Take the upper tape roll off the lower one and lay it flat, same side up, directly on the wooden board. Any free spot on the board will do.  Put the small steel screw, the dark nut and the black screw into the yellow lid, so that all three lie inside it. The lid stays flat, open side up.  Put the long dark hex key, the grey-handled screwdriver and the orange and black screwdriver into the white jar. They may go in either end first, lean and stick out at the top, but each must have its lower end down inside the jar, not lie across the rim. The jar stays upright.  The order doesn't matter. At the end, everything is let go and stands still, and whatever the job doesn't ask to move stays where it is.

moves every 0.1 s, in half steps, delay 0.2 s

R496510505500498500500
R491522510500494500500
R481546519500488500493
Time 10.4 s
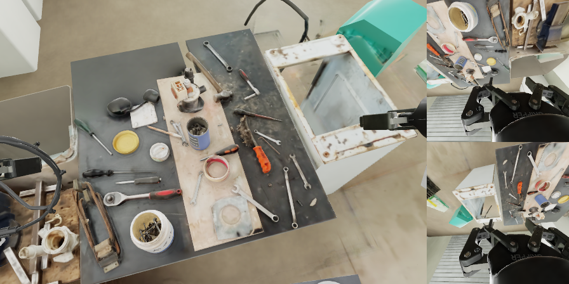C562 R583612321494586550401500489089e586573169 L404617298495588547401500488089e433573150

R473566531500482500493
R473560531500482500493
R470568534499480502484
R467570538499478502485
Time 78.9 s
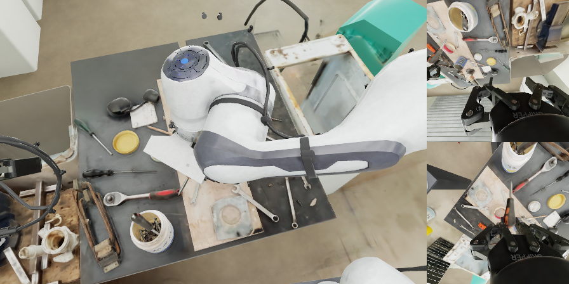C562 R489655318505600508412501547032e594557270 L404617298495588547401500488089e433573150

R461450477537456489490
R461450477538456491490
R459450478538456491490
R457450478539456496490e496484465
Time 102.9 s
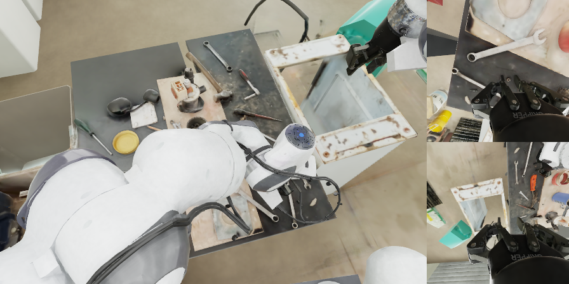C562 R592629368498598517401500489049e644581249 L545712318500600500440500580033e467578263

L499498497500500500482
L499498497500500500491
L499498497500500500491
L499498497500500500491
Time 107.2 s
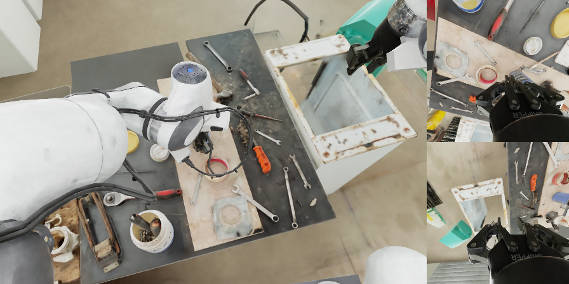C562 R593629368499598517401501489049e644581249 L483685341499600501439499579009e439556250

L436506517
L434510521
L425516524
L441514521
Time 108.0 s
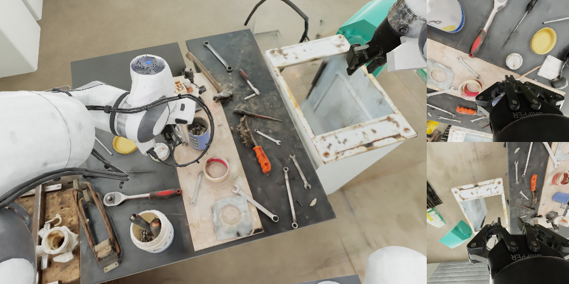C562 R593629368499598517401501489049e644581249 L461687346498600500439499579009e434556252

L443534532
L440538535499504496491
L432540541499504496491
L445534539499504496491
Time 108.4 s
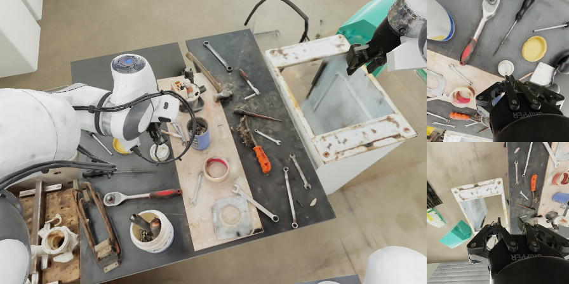C562 R593629368499598517401501489049e644581249 L450689349498600500439499579009e431557253

L442536542497502495491
L440536548497504495491
L430540553497504495491
L447536548499504496491
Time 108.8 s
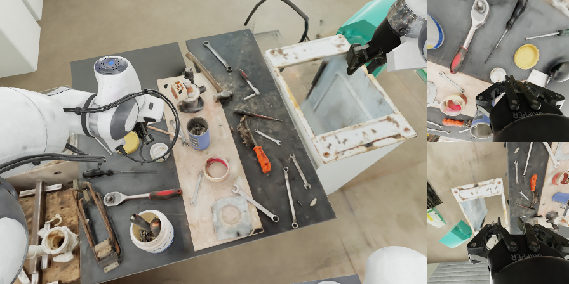C562 R593629368499598517401501489049e644581249 L439692351497600500439499579009e428558256

L449544549500504494491
L454546546500504494491
L459546543499504496491
L466552540497504495491
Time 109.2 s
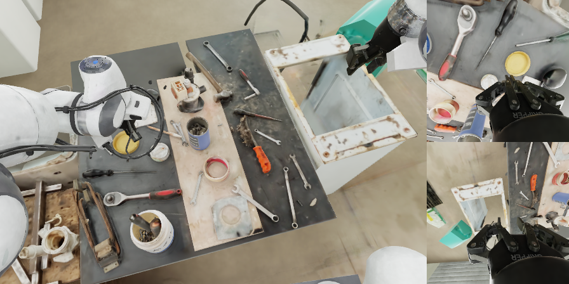C562 R593629368499598517401501489049e644581249 L431695355498600500439499579009e426560259

L478554537497504495491
L487554534
L494544532
L497540528
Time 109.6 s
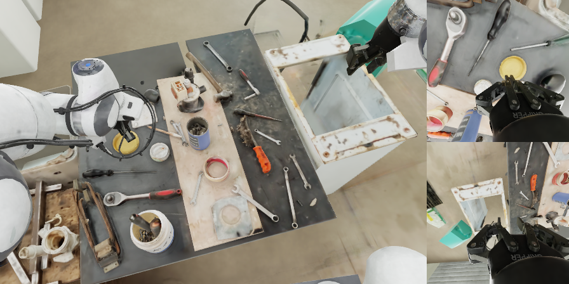C562 R593629368499598517401501489049e644581249 L425701357498600499439499579009e424564263

L498536525
L498534525
L499536523
L499532523
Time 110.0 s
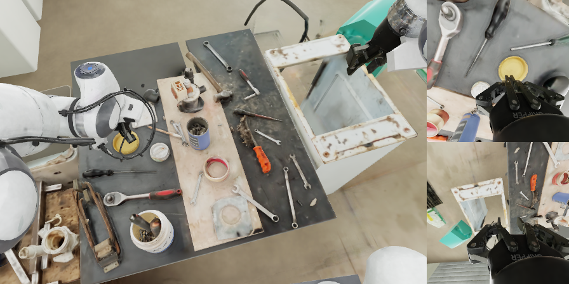C562 R593629368499598517401501489049e644581249 L425704357498600499439500579009e423566265

L499534523
L496534524
L496530524
L496526524
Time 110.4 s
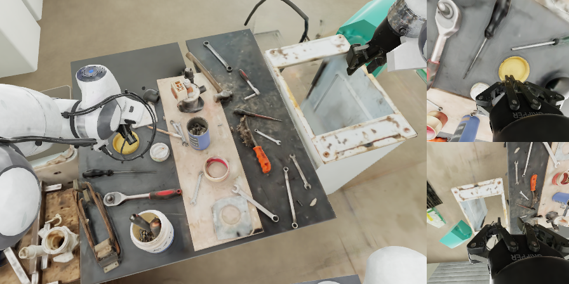C562 R593629368499598517401501489049e644581249 L425706357499600499439500579009e423567267

L498522525
L499518523
L498516520
L500514515
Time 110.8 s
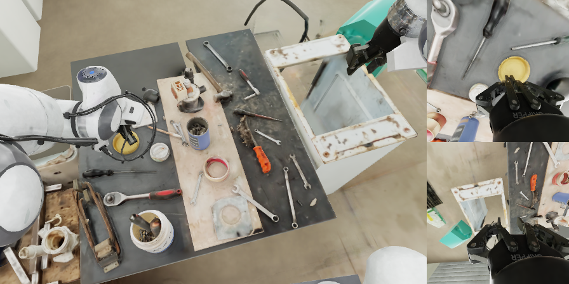C562 R593629368499598517401501489049e644581249 L425708358499600499440500580009e423568268

L502508507
L504502501
L505496497
L506492496
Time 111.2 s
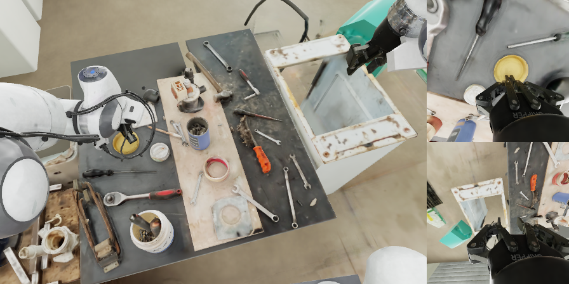C562 R593629368499598517401501489049e644581249 L424711361499600499441500581009e422570270

L504492495
L502494494
L500494494
L500494494
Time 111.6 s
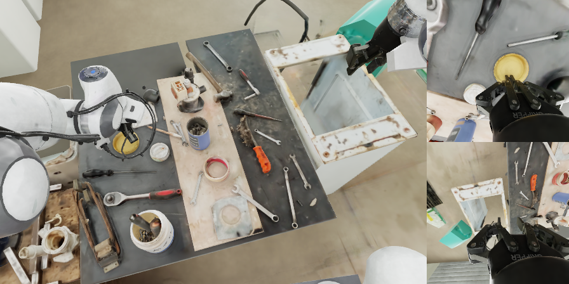C562 R593629368499598517401501489049e644581249 L424710361500600499441501580009e422570270

L500494494
L500494494
L500494494
L498494493
L500496494
L500498494
L500500494
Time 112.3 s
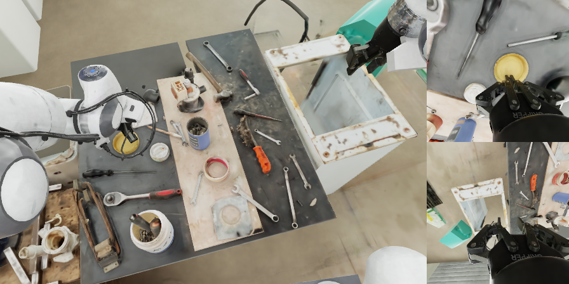C562 R593629368499598517401501489049e644581249 L424710361500600499441501580009e422570270

L500502494
L500502494
hold
hold
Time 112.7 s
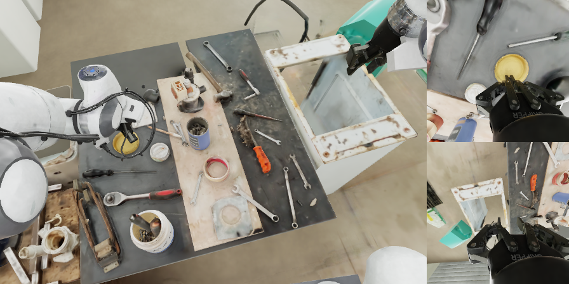C562 R593629368499598517401501489049e644581249 L424710360500600499441501580009e422570270

hold
hold
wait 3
L499500502502500501514
L499500502502500501509
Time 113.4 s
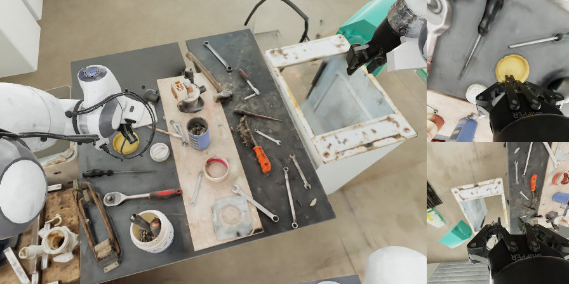C562 R593629368499598517401501489049e644581249 L424710360500600498441501580009e422570270

L499492502502500501509
L499484502
L505462504
L512444502
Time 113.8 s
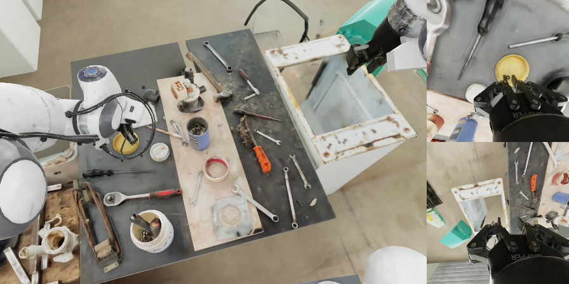C562 R593629368499598517401501489049e644581249 L424709360500600499441501580018e422569269

L535424503497502501500
L554410501495504503500
L586406507494506506500
L607408514493508508500
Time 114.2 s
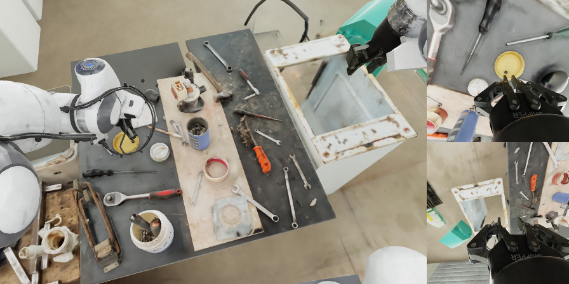C562 R593629368499598517401501489049e644581249 L428700362500600500442500581018e424566266

L624412521493508510500
L627418528492508512500
L610434531492508512506
L590446533493506515506
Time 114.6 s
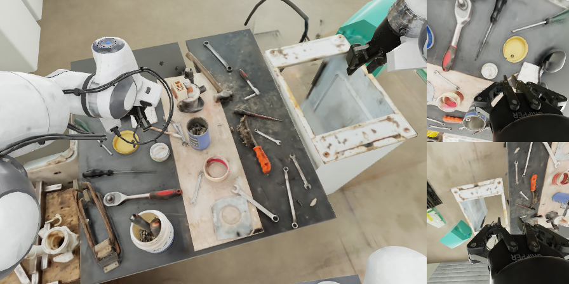C562 R593629368499598517401501489049e644581249 L443688362499600498446501584018e428562261

L575456535495504515506
L546474532496502513500
L550480535496502513500
L555486537496502513500
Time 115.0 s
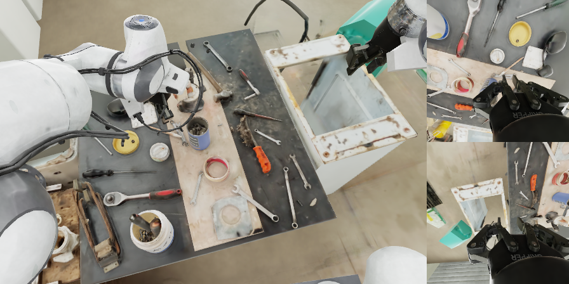C562 R593629368499598517401501489049e644581249 L460677363496600496451502587024e434562260

L569484541496504513500
L557492539498502514500
L562498541498502514500
L566502542498502514500
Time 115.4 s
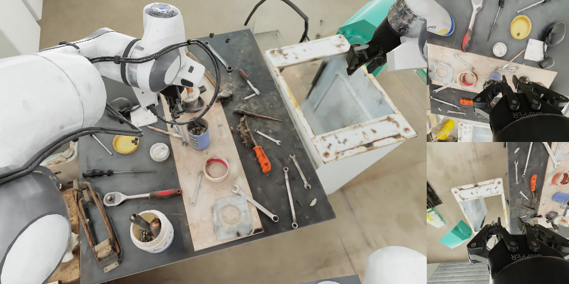C562 R593629368499598517401501489049e644581249 L471672365494600494455502589024e437563262

L576504544497504516500
L558508542498502514500
L562520543498502514500
L564530544500502515500
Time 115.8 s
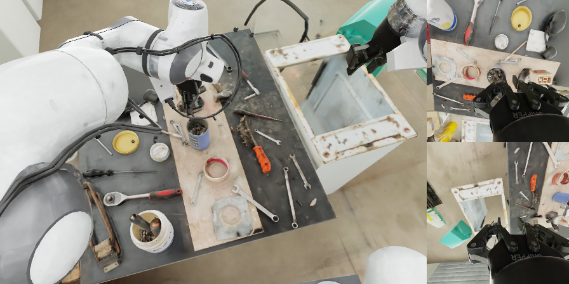C562 R593629368499598517401501489049e644581249 L480670366492599493458503591024e441567265

L572538544499502516500
L576552544499502516500
L576566544499502516500
L572574544500500515500
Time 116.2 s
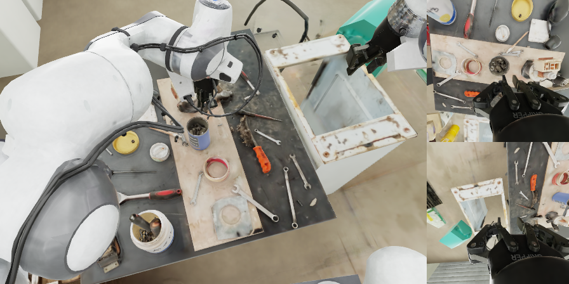C562 R593629368499598517401501489049e644581249 L493673368488599492462503592024e447574270

L555584543500500515500
L541584543502498513500
L528578538502498513500
L514562534504496514500
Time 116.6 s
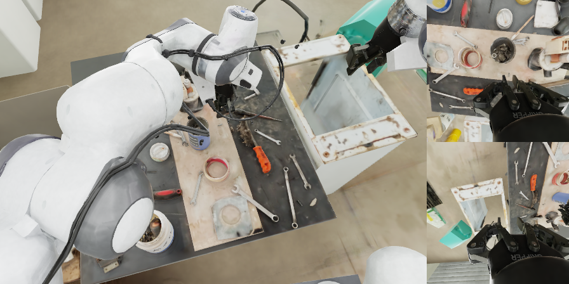C562 R593629368499598517401501489049e644581249 L503681370486599491465504594024e453583275

L507552532504496514500
L500542527505496512500
L496538526505496512500
L495534523505494512500
